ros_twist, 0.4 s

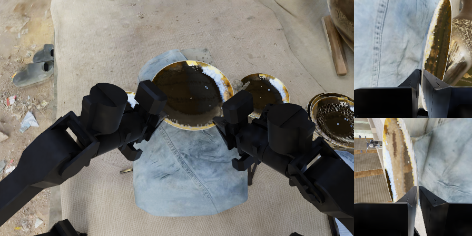R 264 -73 347, 65 61 -45, -35 -29 -89, 2. L 270 54 349, 62 -60 -52, 37 -36 86, 1. Camera -1 14 823, 49 1 -87, 5 -100 1

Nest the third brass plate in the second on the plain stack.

right_twist: {linear: {x: -0.001, y: -0.001, z: 0.015}, angular: {x: 0.00, y: -0.01, z: 0.02}}
right_gripper: {position: 0.000}
left_twist: {linear: {x: -0.019, y: 0.016, z: 0.033}, angular: {x: 0.00, y: 0.00, z: 0.00}}
left_gripper: {position: 0.014}
